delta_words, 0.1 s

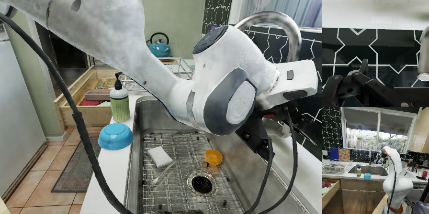R 350 243 354, 78 61 12, -15 0 99, 89. Camera 369, 1 46 89, 100 -2 0

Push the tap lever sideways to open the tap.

R down 1 near 3 ccw 1
